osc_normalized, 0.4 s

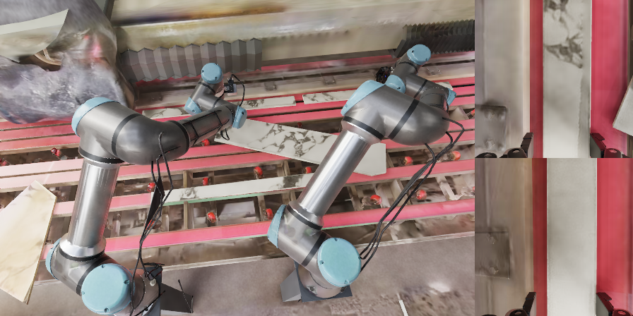R 754 -767 20, 34 0 -94, -94 0 -34, 61. L 755 -15 20, 33 0 -95, -95 0 -33, 59. Camera -105 -40 1002, 50 -3 -86, -11 -99 -2

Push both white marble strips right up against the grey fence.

[-0.004, -0.002, -0.004, 0.003, 0.002, -0.002, -0.36, 0.000, 0.002, 0.000, 0.000, 0.001, 0.000, -0.36]
